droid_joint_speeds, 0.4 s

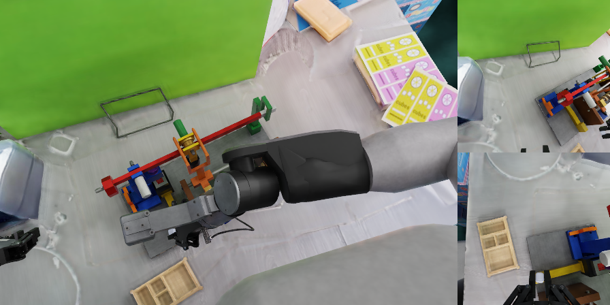R joints 47 23 -83 -108 39 60 8, 267 124 144, 8 49 -87, 100 -6 5, 11. L joints -78 108 101 -120 -85 38 -16, 319 347 243, 41 -39 -82, -32 -91 27, 23. Camera 117 64 928, 32 -11 -94, -32 -95 0

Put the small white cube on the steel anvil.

[0.23, -0.47, -0.19, 0.27, 2.12, 0.27, -2.19, 0.90, 0.00, 0.00, 0.00, 0.00, 0.00, 0.00, 0.00, 0.67]
